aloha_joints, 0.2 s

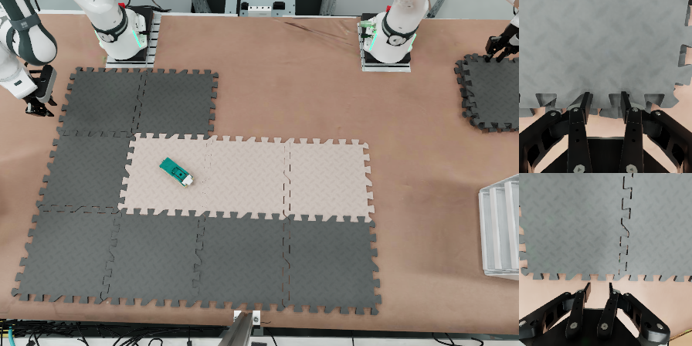R joints -14 -3 -18 -164 -2 164 -121, 311 -719 73, 2 -3 -100, 100 -1 2, 42. L joints 39 9 41 -155 -39 157 117, 60 912 52, 14 -1 -99, -2 -100 1, 42. Camera 872 45 1041, -32 -2 -95, -2 100 -1
[0.677, 0.153, 0.713, -2.702, -0.686, 2.744, 2.044, 0.48, -0.251, -0.047, -0.314, -2.857, -0.031, 2.859, -2.104, 0.48]

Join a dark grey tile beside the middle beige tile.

[0.686, 0.167, 0.705, -2.702, -0.705, 2.766, 2.073, 0.48, -0.251, -0.047, -0.314, -2.857, -0.031, 2.859, -2.104, 0.48]
